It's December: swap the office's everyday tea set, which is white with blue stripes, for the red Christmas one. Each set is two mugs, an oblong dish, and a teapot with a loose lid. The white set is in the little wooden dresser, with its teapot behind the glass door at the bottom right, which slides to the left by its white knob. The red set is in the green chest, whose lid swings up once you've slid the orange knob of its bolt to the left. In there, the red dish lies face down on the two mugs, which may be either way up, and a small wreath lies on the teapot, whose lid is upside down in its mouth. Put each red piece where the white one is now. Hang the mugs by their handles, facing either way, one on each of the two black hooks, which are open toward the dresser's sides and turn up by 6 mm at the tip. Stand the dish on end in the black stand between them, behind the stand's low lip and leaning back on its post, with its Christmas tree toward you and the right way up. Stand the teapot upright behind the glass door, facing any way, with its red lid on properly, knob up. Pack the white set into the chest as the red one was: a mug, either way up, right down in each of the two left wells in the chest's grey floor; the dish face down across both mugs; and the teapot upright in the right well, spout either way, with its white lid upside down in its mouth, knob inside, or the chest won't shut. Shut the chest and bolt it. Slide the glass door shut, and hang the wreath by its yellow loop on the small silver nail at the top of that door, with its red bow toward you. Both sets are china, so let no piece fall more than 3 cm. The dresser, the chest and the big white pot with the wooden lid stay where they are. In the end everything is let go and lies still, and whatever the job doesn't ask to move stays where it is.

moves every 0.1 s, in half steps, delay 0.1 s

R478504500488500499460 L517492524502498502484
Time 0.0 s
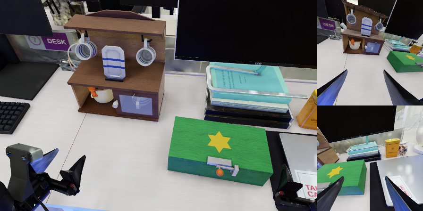C546 R584617309512513598598517486088 L448620321538516591591478465088

R454508501478498498460 L532484549502496504484
R470504499482502500462 L521474540508494501490
R476504499482506500481 L519456544516490498500
R462506500476506501493 L530460555512492501500
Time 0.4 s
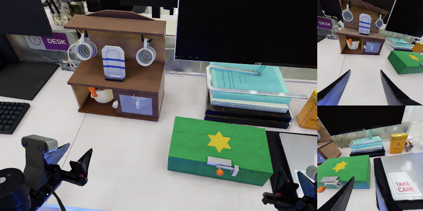C546 R576619310509525597598515487040 L453620327537519591592481466072

R450504502474504499500 L535460563512492501500
R454504501474506499500 L535452564514490498500
R452506499474504499500 L537456564512490501500
R454506499474504501500 L535462563512492503500
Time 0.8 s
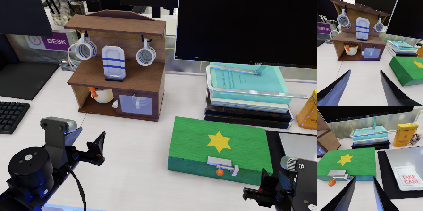C546 R566620310508542591598511486036 L460616338533518593594484469072

R454508499472504501500 L535464561510492503500
R450508500472504499500 L537466560508492503500
R449508498474504499500 L535468559508492503500
R451506497474504499500 L535470559509492505500
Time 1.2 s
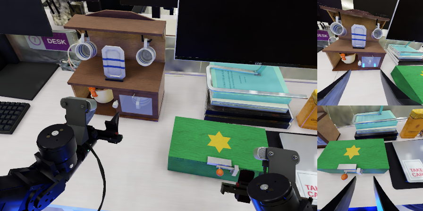C546 R555622310508558581599507485036 L468611350529514594595488472072

R452506499472504499500 L537470560509492505500
R451508497472502499500 L537470558508492503500
R455510495474500499500 L535470559506490503500
R459508494478500498500 L535470561507490505500
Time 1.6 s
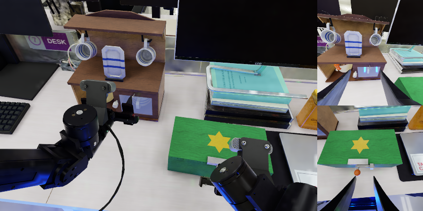C546 R545624310509572569599503483036 L476607361525512596597492476072

R463506496480500498500 L535474559505492506500
R479502496486502498500 L534478557503492506500
R496500496494502499500 L532478551505494506500
R504500496 L525482544505494506500
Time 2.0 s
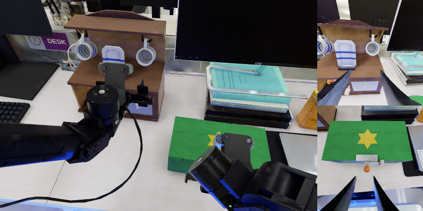C546 R539625310510579561599501483036 L483602373521509597598495479072

R502498498 L520486536503494506500
R502498498 L510490521
R502498498 L508492517
L508492519
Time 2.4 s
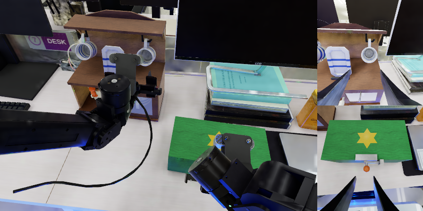C546 R539625310510579560598501483036 L487600379519508598598498481072

L510490519502496502500
L508492515
L506492513
L506490513
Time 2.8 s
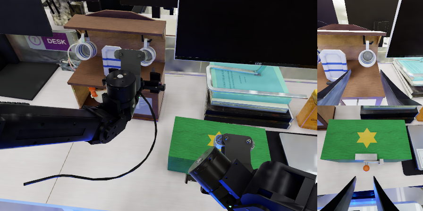C546 R539625309510579560598501483036 L490599382518507598598499482072

L506490513500496502500
L504492514
L501496508
L498498502
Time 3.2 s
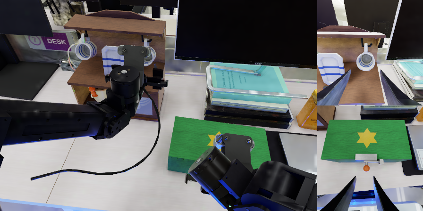C546 R539625310510579560598501483036 L491598384517507598599499483072

hold
L498496500
L498496500
L498496500
L498496500
hold
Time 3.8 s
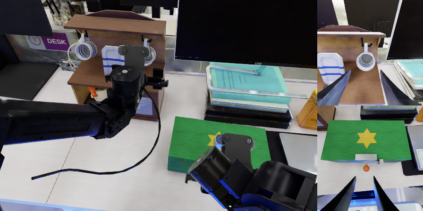C546 R539625310510579560598500483036 L491598384516508598599500484072

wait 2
R503512510 L502498520
R504522518 L506498534
R504528520 L506504540
R499520512 L505508524
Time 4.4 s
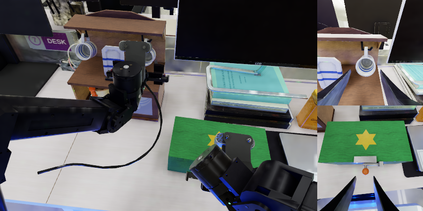C546 R540627312511578561598501481036 L491597388515507599599499485072

R497516510 L504506518
R497518508 L504502520
R499520508 L504504520
R499518508498498498500 L504506518
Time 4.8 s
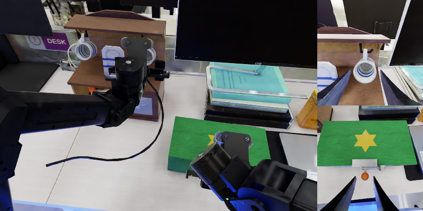C546 R540629314511578561598501481036 L492597392515507599599499485072

R499518506 L504506516500502502500
R499518506 L502504518
R501516508 L502504518
R501512506 L501502512
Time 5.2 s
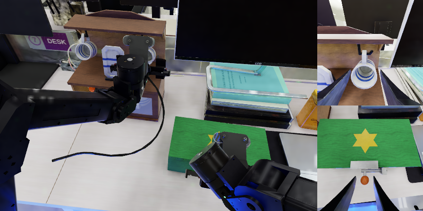C546 R541631316512578561598500481036 L493598395515507599599500485072

R498510500 L502504504
R498508498 L502504502
R498508498 L502504502
R498508498 L502504502
R498508498 L502506500
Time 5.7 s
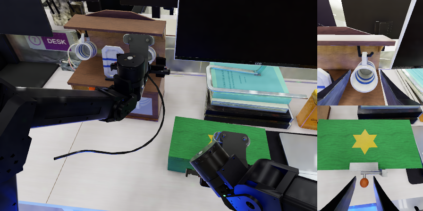C546 R541632316512578561598500481036 L493597396515507599599500485072

R498506498 L500504500
hold
hold
R500500500500500500473 L500502500500500500472
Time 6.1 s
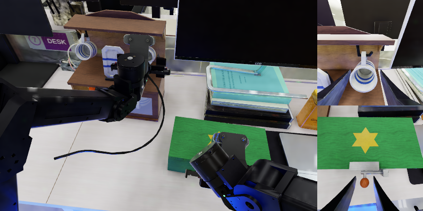C546 R541632316511579561598500482036 L493598396516507598599500484072

R500500500500500500473 L500502500500500500472
R500500500500500500485 L500502500500500500484
R500500500500500500492 L500500500500500500491
R500500500500500500492 L500500500500500500491
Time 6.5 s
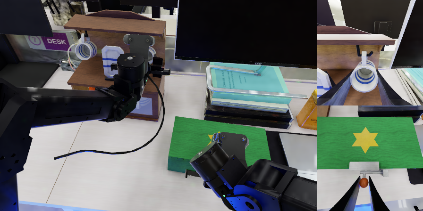C546 R541632316511579561598500482018 L493598396516507598599500484054

R500500500500500500492 L500500500500500500491
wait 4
L500488500
L500476500
L500480500
L500482498
L500482498
L500482500
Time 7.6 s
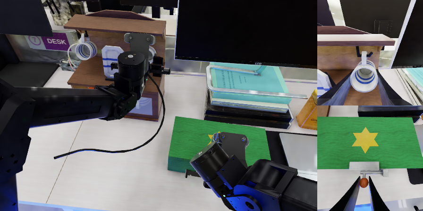C546 R541632316511579561598500482018 L493598396516509598599501484054

L512482497
L522482496
L524486495
L516494496
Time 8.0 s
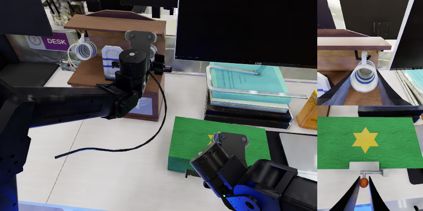C546 R541632316511579561598500482018 L495595396516507598599501484054

L512500499
L510500501
L514498498
L516498498
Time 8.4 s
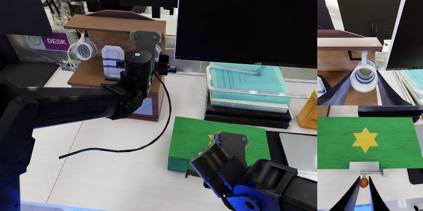C546 R541632316511579561598500482018 L498595396516507598599501484054

L516498498
L512498499
L504498500
hold
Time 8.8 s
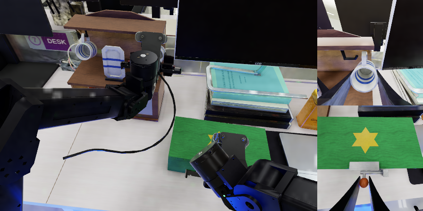C546 R541632316511579561598500482018 L501596395517507598599501483054

hold
hold
hold
hold
hold
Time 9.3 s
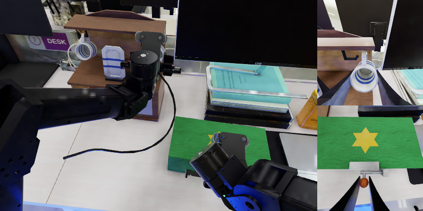C546 R541632316511579561598500482018 L500595395516507598599501484054

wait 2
R490500501 L497506472
R478500502 L496512444
R474500505 L486506427
R476500505 L480494426504500496490
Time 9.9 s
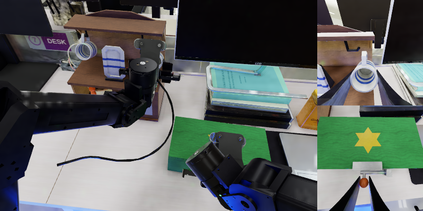C546 R538632316511579561598500482018 L500599389516509598599502484054

R482500502 L480490446504500496490
R490500501 L474502451494498497490
L471518441484498500490
L469524441482498500490
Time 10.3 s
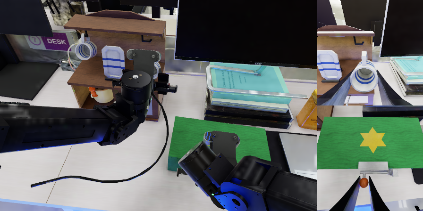C546 R536632317512579561598500482018 L496599377516511598599500484054

R498474504502500500490 L472536443474498503490
R501448508504500502490 L472546443466498504490
R501446508 L477540454470496503490
R504432516508498499490 L477544454470496503490
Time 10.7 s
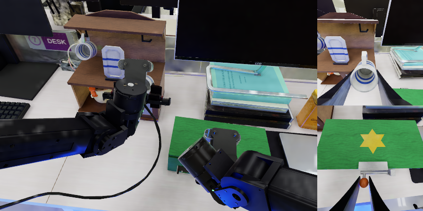C546 R536629317512579560598499482018 L491604366515526595599499485054

R505422524510500499490 L474550447466496506490
R505424526512500499490 L475542453470498505490
R508424535512500501490 L474544451468498504490
R509416545514502500490 L474548445466498504490
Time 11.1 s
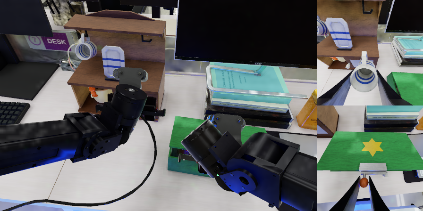C546 R536620319512579560599499483018 L487610357512543589599499487054

R509424543516502500490 L478544448470498503490
R510428551516502498490 L476548446468498506490
R513426561516502498490 L474550443466498504490
R511432559518504500490 L474544449470498505490
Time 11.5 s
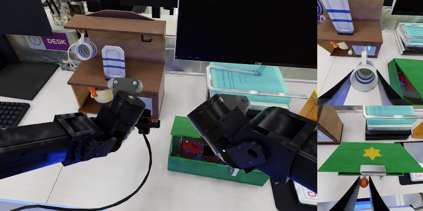C546 R537609325511578561599498484018 L483617348510559580599498488054

R513436567518504500490 L474544447468498506490
R514438575518504500490 L474548443464496506490
R514444569518504500490 L476542448468498504490
R514454571516504498490 L476542446468498504490
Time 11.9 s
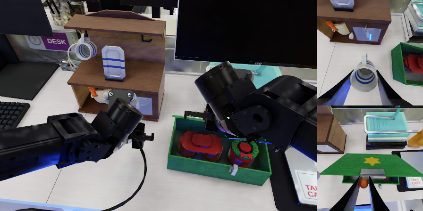C546 R539600335511575565599499484018 L479624339508574567600499490054

R517456579514504498490 L471542441466496504490
R514464571512502501490 L472542447470496505490
R514476569510500501490 L470544445468498506490
R515480577510500499490 L469546441466498506490
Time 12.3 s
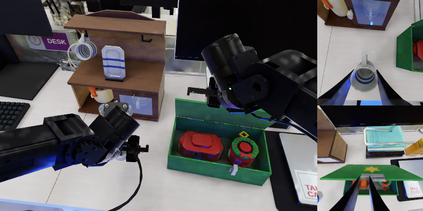C546 R541593347512572569599499483018 L476630330506585553600498492054

R512484569510500499490 L472540445468498506490
R511494567508500499490 L474536451471498507490
R512500571506500499490 L475534453472498505490
R511502565506500501490 L475532458476498505490
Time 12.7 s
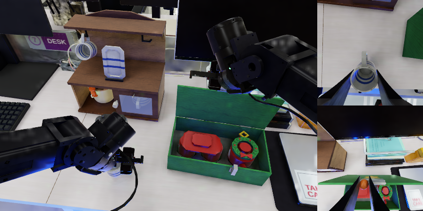C546 R544591359514568572598499482018 L472636321504592538600498493054

R509510559 L483522472485498506490
R508514555504498500490 L490510485492498505490
R508514553 L491508491
R504512538 L491506493
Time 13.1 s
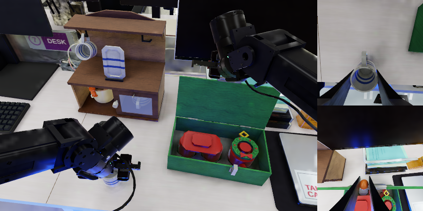C546 R546592371514566574598500481018 L471638318503595531600499494054

R503514530502498500490 L491504493
R505514524 L491504493
R502514522 L493504495
R502514518 L496502496
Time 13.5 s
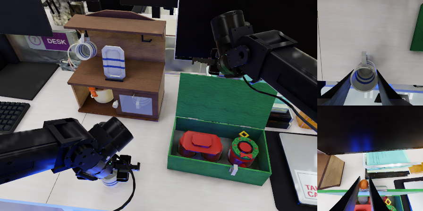C546 R547594377515564575598500481018 L470639317502595530600500494054

R502512516
R502512514
R502512514500498500490
R502512514
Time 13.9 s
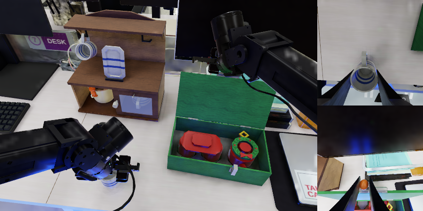C546 R548595380515564576598500481018 L470639317501595530600500494054

R501508508
R498506502
R498504500
R498504500
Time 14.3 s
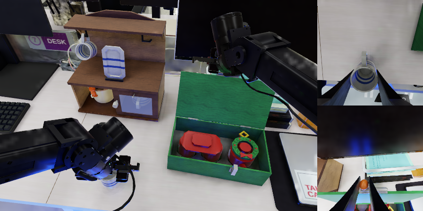C546 R548596381515563576598500481018 L470639317501595530600500494054

R498504498
R498504498
R498504498
R500504498
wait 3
R500502498498498500519 L500518502502500500490
R500502498498500500519 L500534502
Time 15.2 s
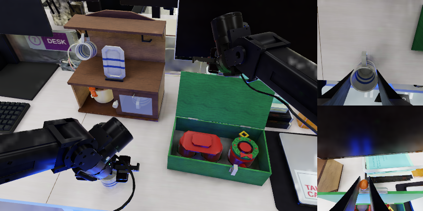C546 R548597382514564576598500482020 L470639316501595530600501494054

R502500500500502500513 L502532504
R504488504506504499500 L505522506
R500472484506502499500 L505510506
R496456462 L504504504
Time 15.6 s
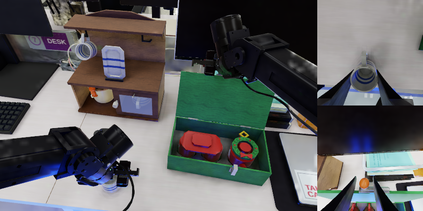C546 R548599381513566574599499483035 L469645316501595530600501494054

R491460439496494500540 L502500504
R494478426490490501540
R497498440488490501534
R493510440484486500515
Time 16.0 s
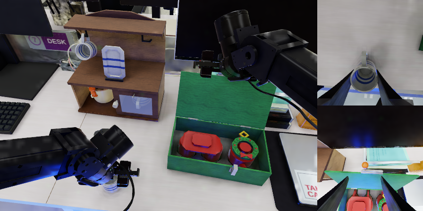C546 R547593370510568573599499487073 L470645316501595530600500495054

R493516432480480500506
R494514444484482500500
R494514444484482500500
R495518436480480500500
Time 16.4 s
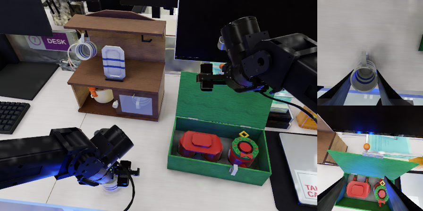C546 R546596359503575566600498497084 L470645317501595531600500495054

R494514444482482500500
R494512450486484500500
R495514452486484500500
R495512452486484502500
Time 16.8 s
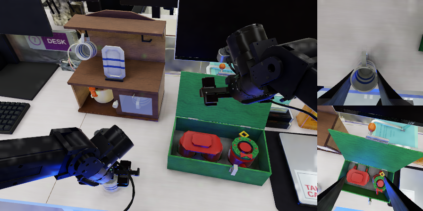C546 R545599349497582557600498508084 L470645317501595531600500495054

R496508462488488501500
R497504476494492501500
R498504480494494501500
R498504480494494501500
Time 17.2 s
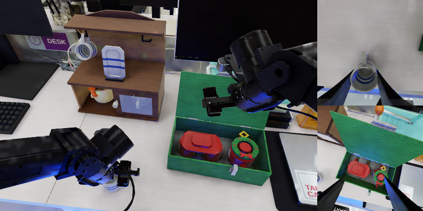C546 R545601343493585552599499514084 L470645317501595531600500495054

R498504480494494501500
R498504480494494501500
R496502480496494500500
R496502480496494500500
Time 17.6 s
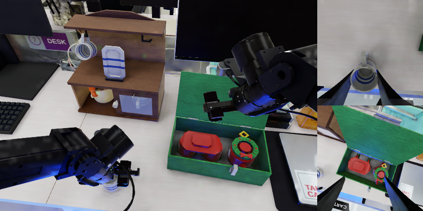C546 R544602340492587549598499517084 L470645317501595531600500495054

R498502482496494500500
R499502488
R499500494
hold
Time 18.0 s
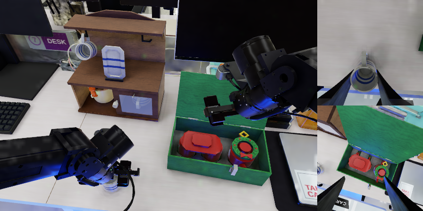C546 R544602337491588547598500520084 L470645317501595531600500495054

hold
hold
hold
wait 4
R496508502498490498500 L500500500500502500517
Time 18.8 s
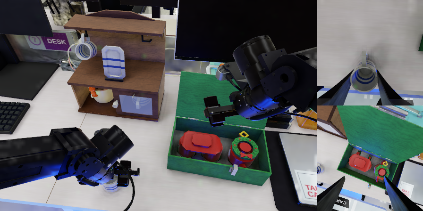C546 R544602337490588546598500520084 L470645317501595531600500495054

R492518503496478496500 L500500500500502500517
R491528505493466493500 L500500500500500500512
R487536508493458491500
R487540508493456491500
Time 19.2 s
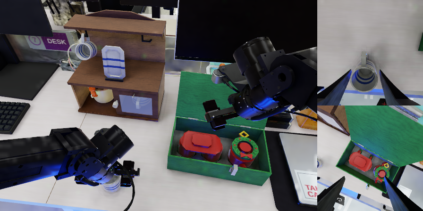C546 R543605337487590542594498534084 L470645317501595531600500494069

R485538508493454491500
R487538506493456491500 L499472490
R487536506493456493500 L498444482
R491522505495470494500 L498450486
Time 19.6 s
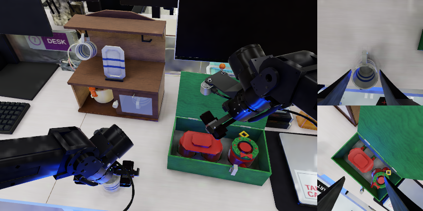C546 R541612338481592533581495558084 L470642316501595531600500494069

R490522503495470494500 L495456511512500499517
R488528503493466495500 L492452535524500499517
R490524501494472497500 L496458537524500497510
R490524501493470495500 L498466551528502497500
